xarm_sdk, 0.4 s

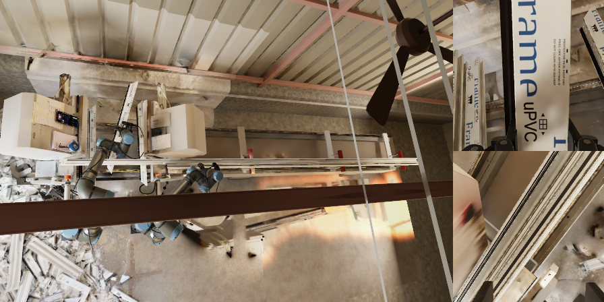R 384 -701 456, 32 12 -94, -77 -54 -34, 87. L 762 -93 344, 55 12 -83, -13 -96 -23, 46. Camera -2 -2 2652, 22 -39 -90, -9 -92 38
right.set_servo_cartesian([384.1, -700.5, 455.7, -160.3, -4.6, -56.3])
right.set_gripper_position(845)
left.set_servo_cartesian([762.0, -92.9, 343.9, -164.5, -31.1, -16.0])
left.set_gripper_position(442)

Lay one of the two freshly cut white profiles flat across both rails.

right.set_servo_cartesian([384.1, -700.4, 455.6, -160.3, -4.5, -56.4])
left.set_servo_cartesian([760.0, -98.4, 316.9, -167.3, -27.4, -13.1])
left.set_gripper_position(46)
